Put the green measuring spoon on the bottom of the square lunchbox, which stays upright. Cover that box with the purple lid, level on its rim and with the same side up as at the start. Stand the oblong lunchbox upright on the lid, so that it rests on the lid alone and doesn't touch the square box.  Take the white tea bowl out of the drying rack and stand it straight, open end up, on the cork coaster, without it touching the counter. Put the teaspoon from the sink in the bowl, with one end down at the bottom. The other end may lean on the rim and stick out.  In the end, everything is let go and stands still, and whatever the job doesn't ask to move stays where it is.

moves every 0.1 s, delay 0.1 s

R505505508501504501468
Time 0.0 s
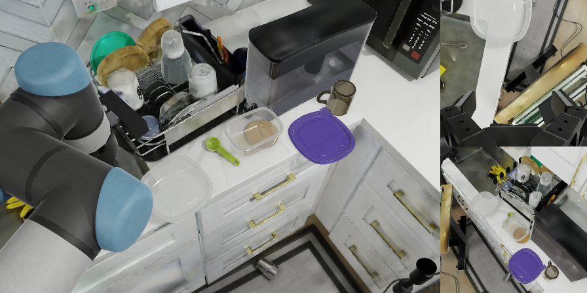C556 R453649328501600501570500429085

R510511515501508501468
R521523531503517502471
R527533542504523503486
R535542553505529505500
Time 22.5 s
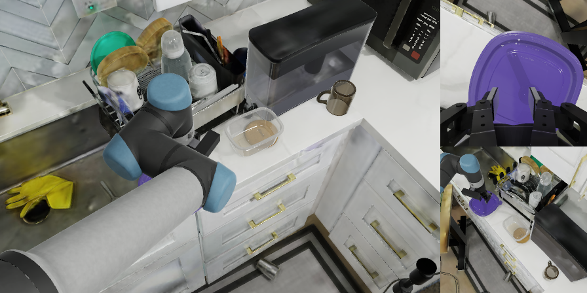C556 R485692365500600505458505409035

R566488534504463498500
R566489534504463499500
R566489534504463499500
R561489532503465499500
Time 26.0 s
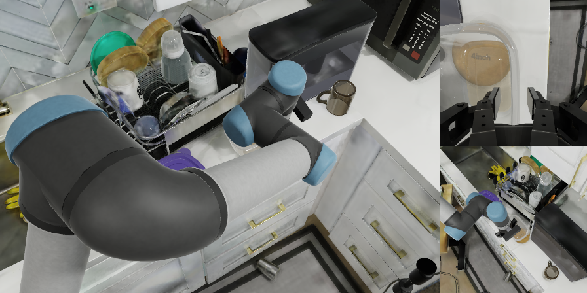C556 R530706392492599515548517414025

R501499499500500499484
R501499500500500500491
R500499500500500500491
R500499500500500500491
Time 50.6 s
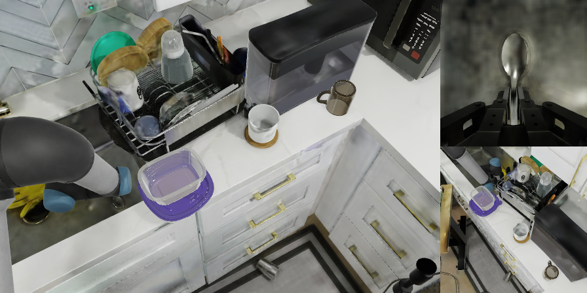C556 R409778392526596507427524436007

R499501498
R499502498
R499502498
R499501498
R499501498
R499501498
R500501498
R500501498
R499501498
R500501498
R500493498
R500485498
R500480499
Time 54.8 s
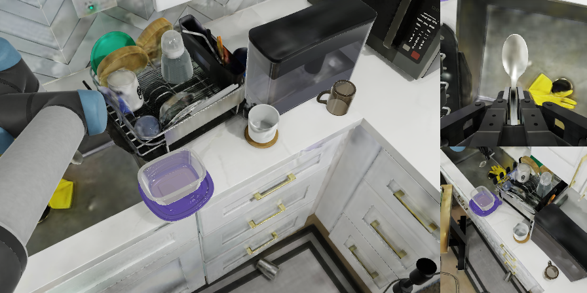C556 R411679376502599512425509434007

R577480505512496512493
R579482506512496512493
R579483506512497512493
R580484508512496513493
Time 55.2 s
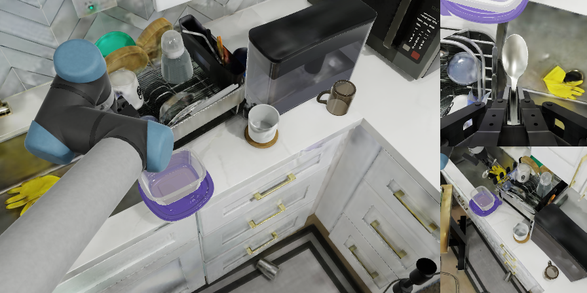C556 R443670378483594529427508432007

R579487510512496513493
R578492516513496513493
R578496521514496513493
R576503528514496514493
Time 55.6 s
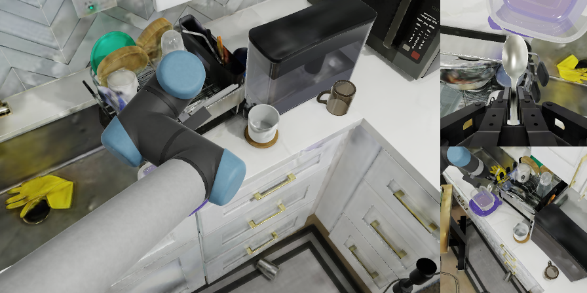C556 R468666382469586541429507430007

R575507532513496514493
R573512536513496514493
R573513537514496514493
R571514537514496514493
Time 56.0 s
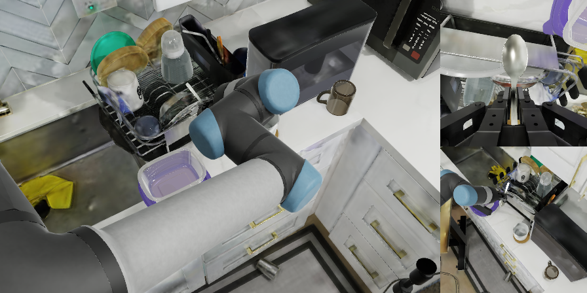C556 R495668394452570553432508427007

R571514537513496514493
R561513532511496512493
R553512527510497511493
R536509518507498507493
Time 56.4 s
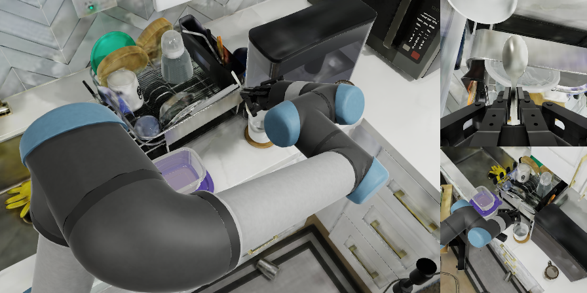C556 R519671407439552560434509425007

R526508512504499505493
R512505505
R506505503
R501504501
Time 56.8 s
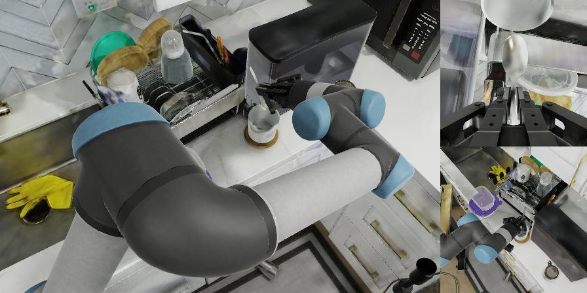C556 R527673411436545562435509425007

R501504500
R501504500
R501504500
R501503500
R500501500
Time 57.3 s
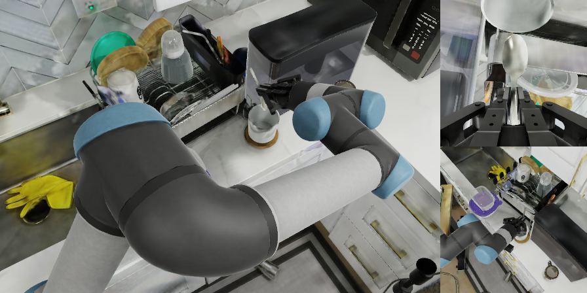C556 R527673411435545562435509425007

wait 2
R500509501499496501493
R500518501498492501493
R500530502497486502493
R499537501496484502493
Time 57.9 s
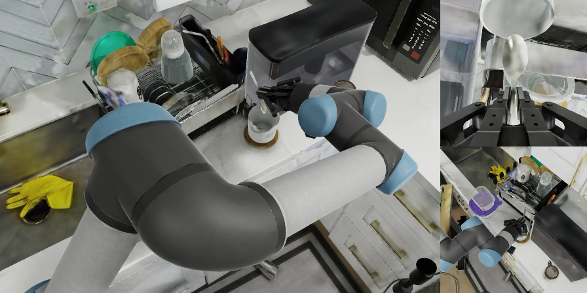C556 R528678411431545557439507421007

R500535501497486502493
R500530500498490501493
R501523500499495500493
R501521500499497500493
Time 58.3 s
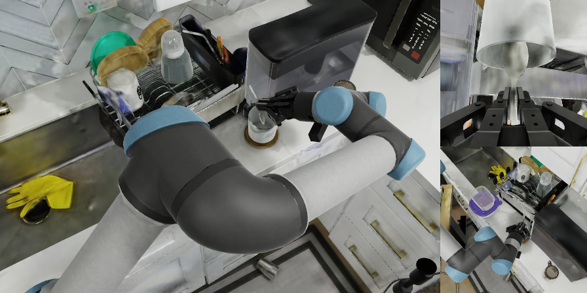C556 R528689411422546544452503412007

R501518499
R501517499
R501510499
R500505499
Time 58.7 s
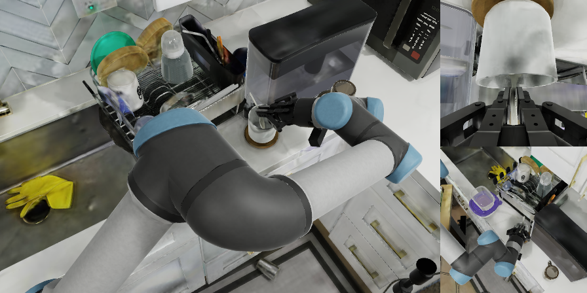C556 R529695411422546542454502411007

R500502499500500500514
R500502499500500500513
R500501499500500500513
hold
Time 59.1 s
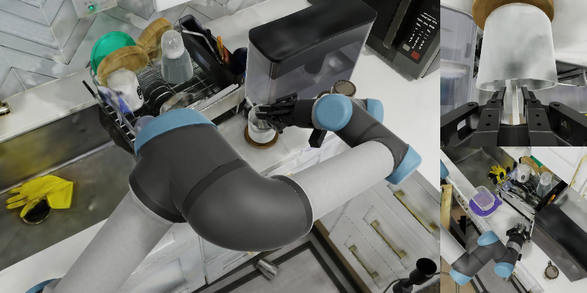C556 R529696411422546542454502411020

hold
hold
hold
R507495496
R514489492
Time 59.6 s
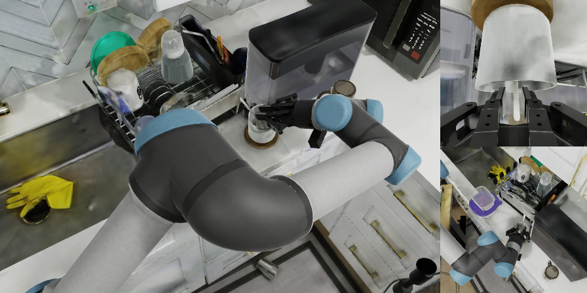C556 R529696411422546542454502411020

R523481488500500500530
R526478487500500500530
R533468484500500500528
R537461481500500499515
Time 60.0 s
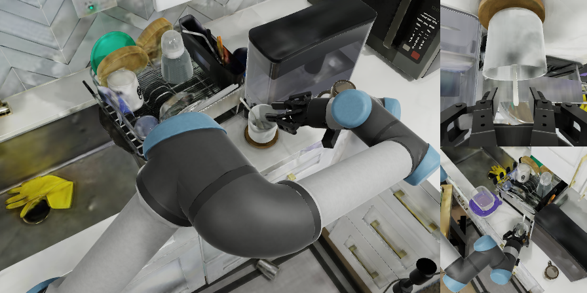C556 R537689406422546542454502411042

R537460481
R533464483
R523474489
R517482492
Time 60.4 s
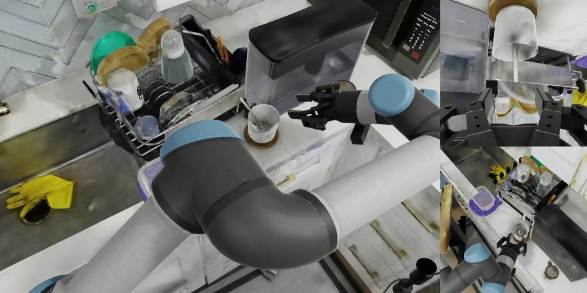C556 R550674399422546542454502411050

R507492497
R504497499
hold
hold
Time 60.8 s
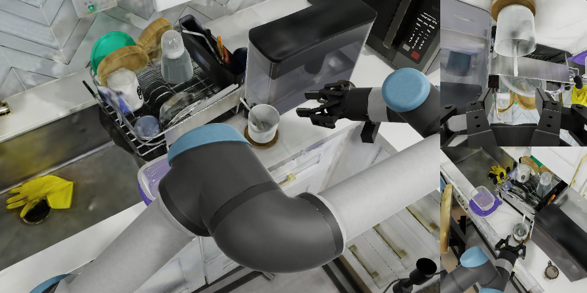C556 R552673398422546542454502411050

hold
hold
hold
hold
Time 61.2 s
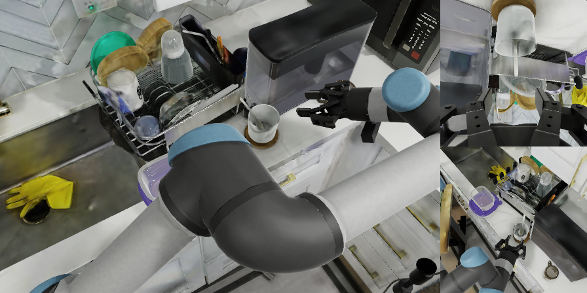C556 R552672398422546542454502411050

hold
hold
hold
hold
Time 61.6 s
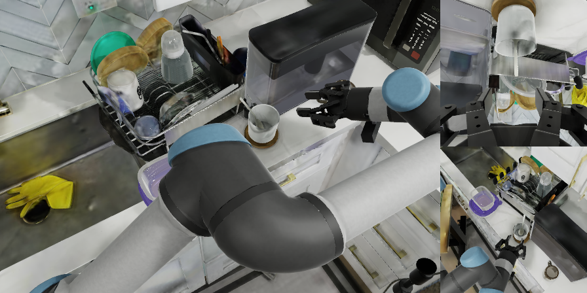C556 R552672398422546542454502411050

hold
hold
hold
hold
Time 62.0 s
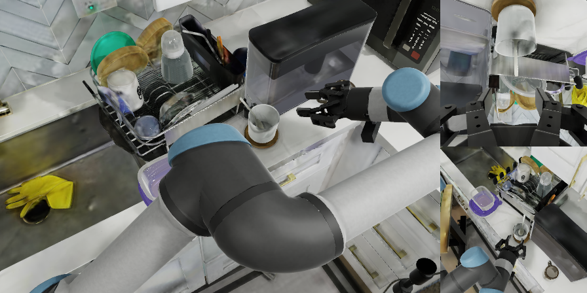C556 R552672398422546542454502411050

done
